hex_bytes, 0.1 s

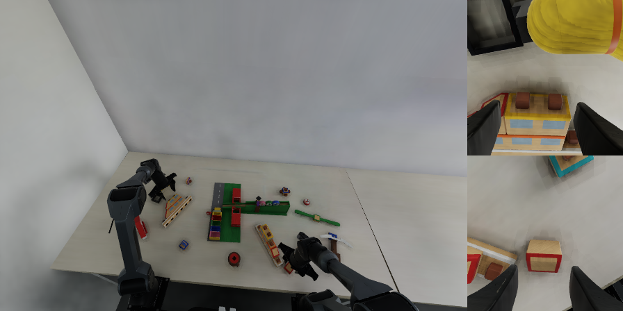R 270 850 202, 1 100 0, 71 0 -70, 42. L -312 856 531, 22 97 -14, 55 -1 83, 60. Camera 906, 2 72 69, 100 -3 0

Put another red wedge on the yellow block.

8017FD8478008008009847FC80083B800800800636
